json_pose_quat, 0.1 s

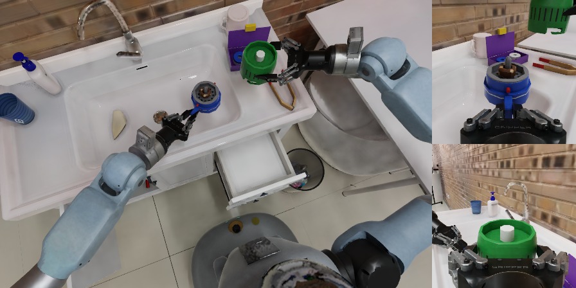R 552 -179 769, 48 84 -26, 87 -50 0, 93. L 531 22 638, 52 -74 -43, -82 -57 0, 14. Camera 201 73 1339, 28 -10 -95, -34 -94 0
{"right": {"position": [0.552, -0.179, 0.769], "rotation": [0.307, -0.687, -0.396, -0.527], "gripper": 0.093}, "left": {"position": [0.531, 0.022, 0.638], "rotation": [0.248, 0.749, -0.392, 0.474], "gripper": 0.014}}

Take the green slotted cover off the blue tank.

{"right": {"position": [0.554, -0.216, 0.766], "rotation": [0.291, -0.698, -0.376, -0.535], "gripper": 0.070}, "left": {"rotation": [0.248, 0.748, -0.392, 0.475], "gripper": 0.000}}
